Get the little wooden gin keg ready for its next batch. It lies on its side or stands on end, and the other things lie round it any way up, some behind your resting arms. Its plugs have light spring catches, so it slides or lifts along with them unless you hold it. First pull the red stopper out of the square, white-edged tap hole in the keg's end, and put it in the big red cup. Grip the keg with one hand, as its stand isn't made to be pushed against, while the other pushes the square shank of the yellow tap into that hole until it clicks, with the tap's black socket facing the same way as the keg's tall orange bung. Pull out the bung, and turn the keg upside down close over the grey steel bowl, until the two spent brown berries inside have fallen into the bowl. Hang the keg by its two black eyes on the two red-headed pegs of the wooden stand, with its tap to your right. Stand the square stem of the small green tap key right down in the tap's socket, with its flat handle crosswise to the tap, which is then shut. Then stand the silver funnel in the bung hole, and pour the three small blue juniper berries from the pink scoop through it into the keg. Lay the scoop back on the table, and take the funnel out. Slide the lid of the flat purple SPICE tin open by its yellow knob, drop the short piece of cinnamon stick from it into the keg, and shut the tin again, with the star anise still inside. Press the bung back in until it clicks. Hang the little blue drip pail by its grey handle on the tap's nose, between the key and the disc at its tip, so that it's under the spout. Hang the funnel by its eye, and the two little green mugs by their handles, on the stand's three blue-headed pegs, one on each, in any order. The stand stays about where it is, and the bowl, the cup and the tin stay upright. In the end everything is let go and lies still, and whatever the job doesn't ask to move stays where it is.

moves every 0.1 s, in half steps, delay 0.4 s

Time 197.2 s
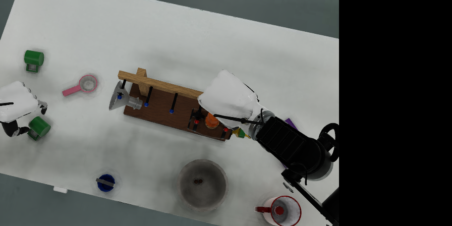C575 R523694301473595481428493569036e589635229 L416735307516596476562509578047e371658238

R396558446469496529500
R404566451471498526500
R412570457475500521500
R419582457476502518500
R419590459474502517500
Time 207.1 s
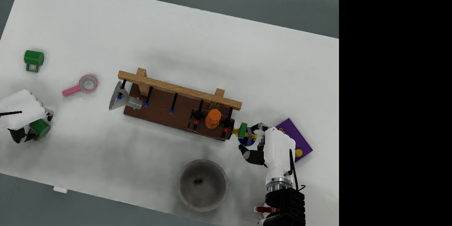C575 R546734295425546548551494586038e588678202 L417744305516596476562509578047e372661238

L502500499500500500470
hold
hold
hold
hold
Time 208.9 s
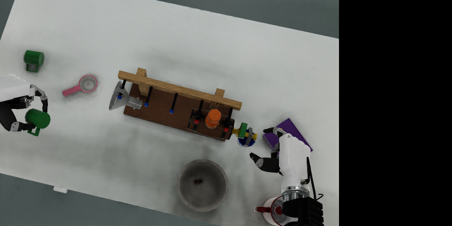C575 R553728290425545548551494586056e593674194 L428707303558563449549523584034e370649241

R507498496 L529474493454468462490
L532482489452470463490e494482489
L532490488453470465490e492478490
L530486496456468468490
L534496489450468470490
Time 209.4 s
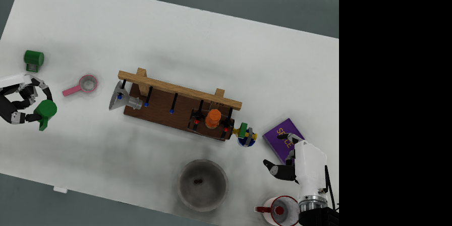C575 R558723285425545548551494586056e596669188 L436692303589511455537541583034e369650240

L538506488448466471490
L541510489450466470490
L544516488448466471490
L549520488448466471490
L553528489451464472490
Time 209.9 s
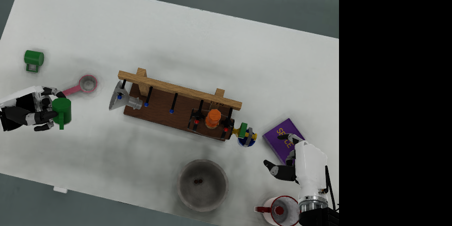C575 R558723285425546548551494586056e596669188 L445689302594466491530565570034e368648236

L556530490453462471490
L565536492454460469490
L570542494455456466490
L575550497461452464490
L580556499467450464490
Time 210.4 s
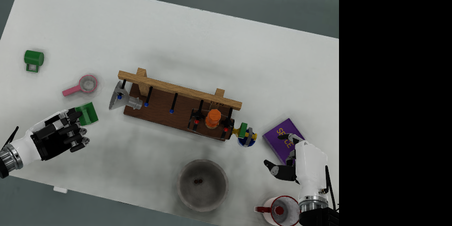C575 R558723285425546548551494586056e596669188 L457694301576451542530584545034e370656232

L574554501477454468490
L568550501484460470490
Re496508495 L554544505488466477490
Re496508495 L549538507492472482490e607546461
L534518520498484488490e574526482
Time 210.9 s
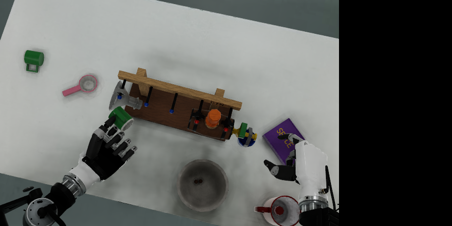C575 R558723285425546548551494586056e596669188 L472707300540456581536588530034e385684226

L522508529496496495490
L508498525
L505496509
hold
hold
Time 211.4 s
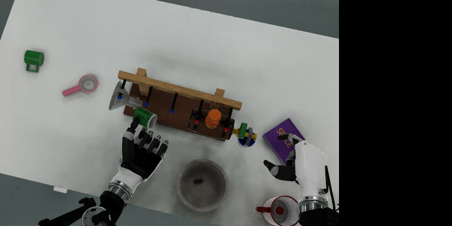C575 R558723285425546548551494586056e596669187 L484718304508460591543584533035e411700218

hold
L503502503497498499490
L508502506495494497490
L509500516495496497490
L509498522
L507496527
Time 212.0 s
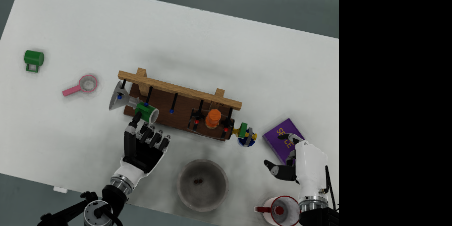C575 R558723285425546548551494586056e596669187 L485717306508460591543584533035e413700220

L509496527
L505500515
L504506505
L501506502
hold
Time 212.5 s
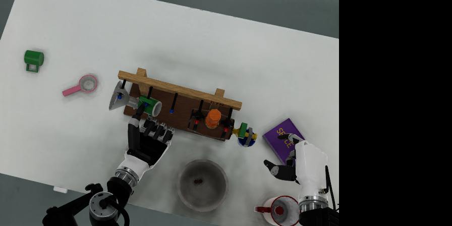C575 R558723285425546548551494586056e596669187 L487718310506462593544584531035e416701222

hold
hold
L500498500500500500533
L500498500500500500533
L500498500500500500522
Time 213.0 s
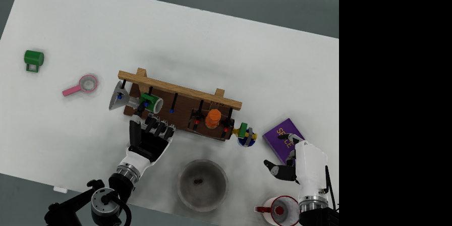C575 R558723285425546548551494586056e596669187 L488718312506462592544584532035e417701223

L500500500500500500506
hold
hold
hold
hold
hold
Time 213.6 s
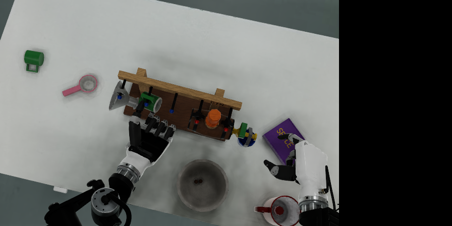C575 R558723285425546548551494586056e596669187 L488718312506462592544584531056e417701223

L485512486
L469526470
L456534449495502497500
L452530436491506492500
L433530429482500476500
L413530427473492463500
L412524449471478455500
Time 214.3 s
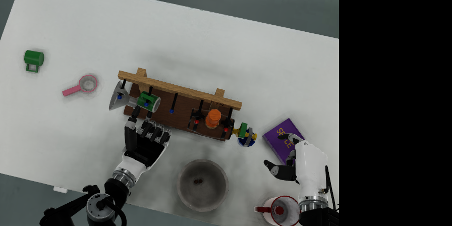C575 R558723285425546548551494586056e596669187 L484721308506462592545583532056e413700220

L415522473469470451500
L427514496471464450500e488482468
L433512507472462452500e494490483
L438504522474460454500
L444504527475458456500
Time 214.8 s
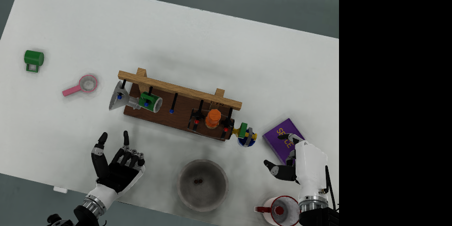C575 R558723285425546548551494586057e596669187 L466726295487481597568570522056e401693205

L450504533476458453500
L452504539476458453500e514516523
L454500547478456452500e511520541
L452494558481456456500
L457498560481456454500
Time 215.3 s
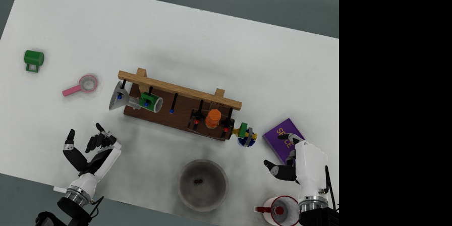C575 R558723285425546548551494586057e596669187 L448728300451520585583542538056e402692201

L459500562481456454500e519520570
L463502567481456454500e511514585
L452496579484456457500
L458498583486456456500
L465502585485454454500
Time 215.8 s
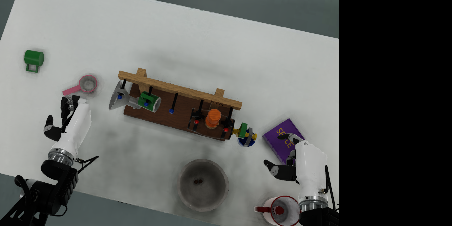C575 R558723285425546548551494586057e596669187 L434730313440561551573517566056e409697211

L469506592486456456500e518482612
L472506595490458461500e514470613
L459498587494464477500
L480502574494476481500
L490504554496484489500
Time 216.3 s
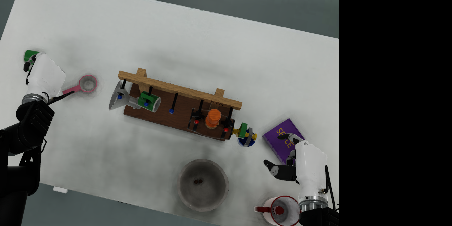C575 R558723285425546548551494586057e596669187 L421732332458590514543506590056e416699233

L493500542498488494500e529478543
L499500521499494496500e522490522
L513498506
L504500501
hold
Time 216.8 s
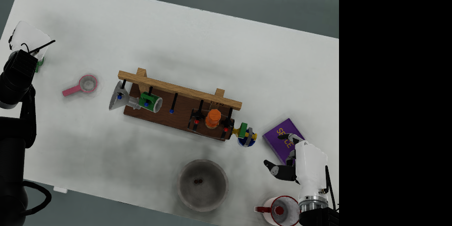C575 R558723285425546548551494586057e596669187 L413734350474597499518506598056e420693253

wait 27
L496522499500502500493
L491542499501504502493
L485548494
L485544494
L492526496
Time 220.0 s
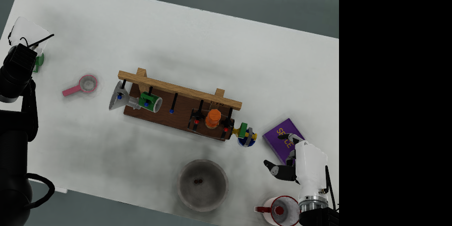C575 R558723285425546548551494586057e596669187 L414734352476597499517506598056e422691256

L497510497e513502500
Le513502500
L508502499
hold
hold
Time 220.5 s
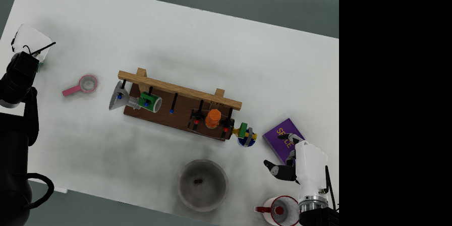C575 R558723285425546548551494586057e596669187 L411743351475597499519506598055e422692256

hold
hold
hold
hold
hold
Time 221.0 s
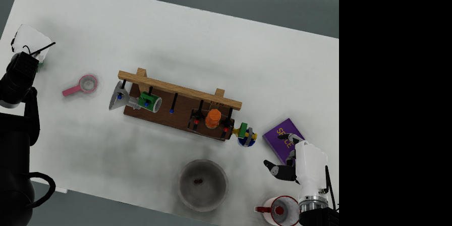C575 R558723285425546548551494586057e596669187 L411744351475597499519506598055e423692256

L500500500500500500460
L500500500500500500460
L500500500500500500470
L500500500500500500470
L500500500500500500470
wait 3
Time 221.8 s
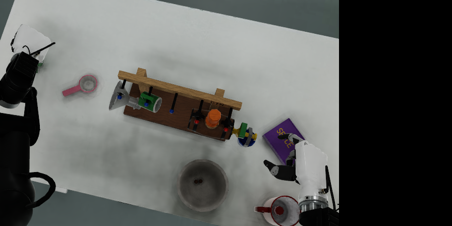C575 R558723285425546548551494586057e596669187 L411744351475597499519506598034e423692256

hold
L500474500
L500450500
L496446501506508511490
L495456497507514523490
L496468489512524536490
L497472484515530546490
L500478473514534550490
L503476470517536553490e435510441
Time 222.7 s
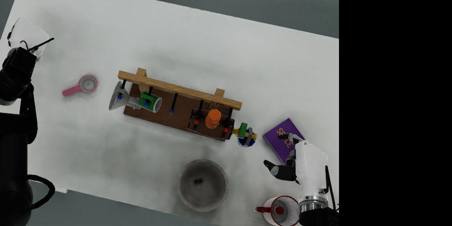C575 R558723285425546548551494586057e596669187 L412735352470595502523505597034e422692254

L507478462517538553490e425502438
L496476457518536555490
L512478452518538555490
L521482449517538553490
L526484445517538551490
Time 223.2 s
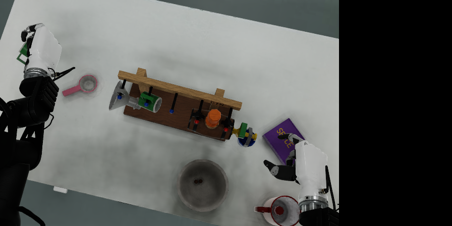C575 R558723285425546548551494586057e596669187 L416726347437571531550507586034e413696242

L531484441515540554490
L538486437515540554490
L542488436517538553490
L550490433517538553490
L554490432515538552490
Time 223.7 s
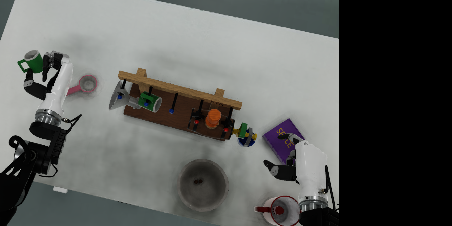C575 R558723285425546548551494586057e596669187 L423719335430527566571524566034e399694228

L562490431515538552490
L569492433517538553490
L578496437517536553490
L583498439518534555490
L588496448519532551490
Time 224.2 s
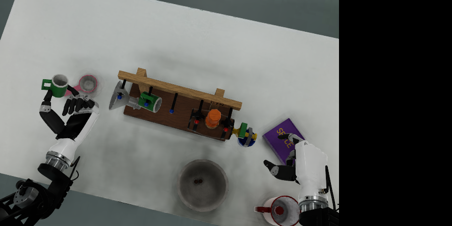C575 R558723285425546548551494586057e596669187 L439715318457483589573552545034e389688221

L589496456519528544490
L600498465519526546490e542534499
L612502470521524550490e558542498
L614510482517518547490
L615506496516516543490
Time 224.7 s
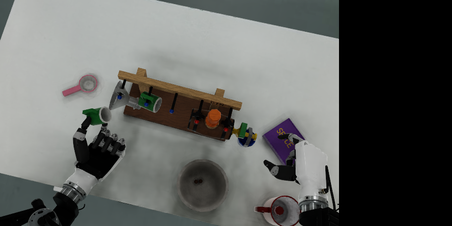C575 R558723285425546548551494586057e596669187 L461715301504457590552578535034e388687222

L597500513516512535490
L580498520512506525490e576530507
L548498531506502513490e555520495
L528504529
L511500520
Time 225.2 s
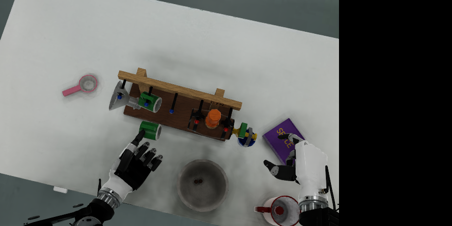C575 R558723285425546548551494586057e596669187 L488718296542454578520589542034e402696226

L506498504
hold
hold
hold
L501504504497502499490
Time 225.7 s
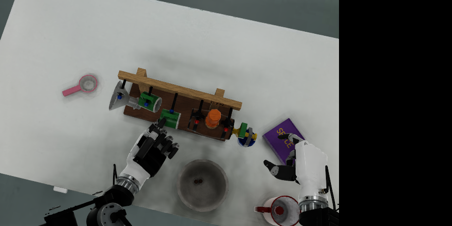C575 R558723285425546548551494586057e596669187 L497717302547454575513588546034e412699229

L502504508494504496490
L502500518
L504498524
L507498527
L509498527
L506500517
L502504506
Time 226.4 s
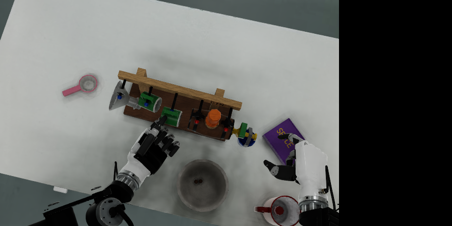C575 R558723285425546548551494586057e596669187 L497718305547455576516589543034e412699231

L500504500
hold
hold
hold
L500500500500500500533
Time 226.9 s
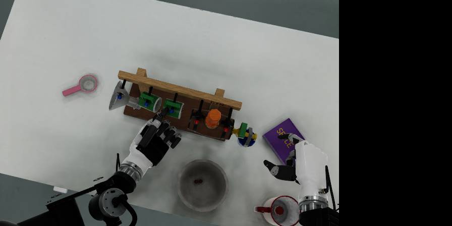C575 R558723285425546548551494586057e596669187 L498718309547455576516589543034e414699234

L500502500500500500533
L500502500500500500522
L500500500500500500506
hold
hold
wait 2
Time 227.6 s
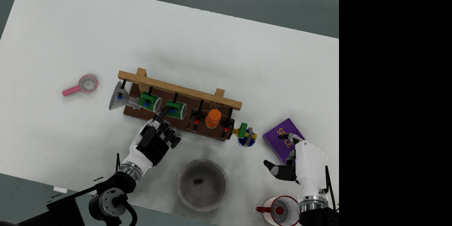C575 R558723285425546548551494586057e596669187 L498718309547455576516589543056e413699233

hold
L479508492
L457514485
L441524481
L439524482
L447522486
L456518487
L475510494e486496477
L491504499e498502482
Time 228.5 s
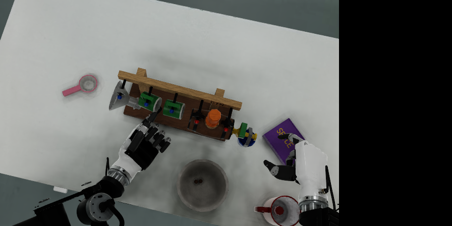C575 R558723285425546548551494586057e596669187 L491720306547454576517589543056e408698231

L501504496
hold
hold
hold
hold
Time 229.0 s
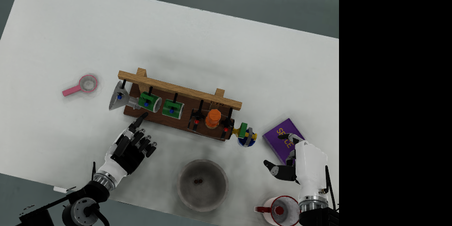C575 R558723285425546548551494586057e596669187 L484723304547455576516589543056e402696226

hold
hold
hold
hold
hold
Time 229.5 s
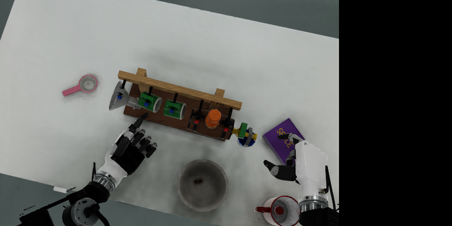C575 R558723285425546548551494586057e596669187 L484723304547455576516589543056e402696226

hold
hold
hold
hold
hold
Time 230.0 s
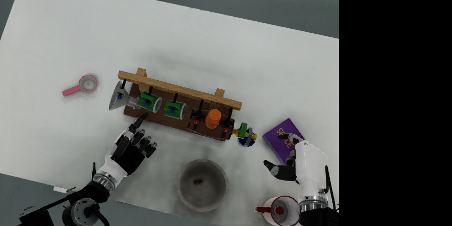C575 R558723285425546548551494586058e596669187 L484723304547455576516589543056e402696226

hold
hold
hold
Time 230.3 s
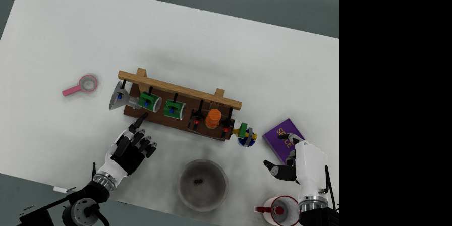C575 R558723285425546548551494586058e596669187 L484723304547455576516589543056e402696226

hold
hold
hold
hold
hold
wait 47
done
